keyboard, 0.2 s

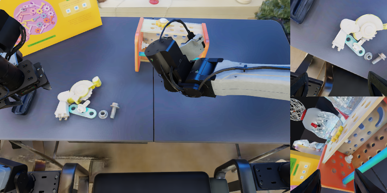R 72 479 441, -3 34 94, 57 78 -26, 45. L -294 479 269, 4 99 16, 86 -12 50, 80. Camera 670, 1 88 48, 100 -1 0

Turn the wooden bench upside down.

R> a4 f20 s6 i6 e4 j12 x1 L> x1
